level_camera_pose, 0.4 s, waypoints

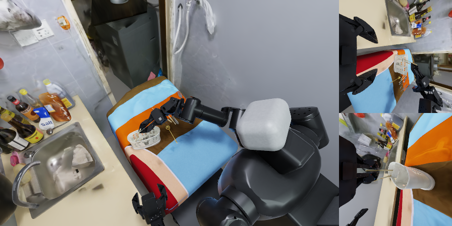R -162 839 433, -76 51 -40, 56 20 -80, 5. L -107 853 144, -31 60 74, 92 1 38, 92. Camera 1032, 0 83 55, 100 0 0
R459710358424551460556520420005 L473713286469560574592501538092

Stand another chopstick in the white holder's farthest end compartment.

R459712358424551460556521420000
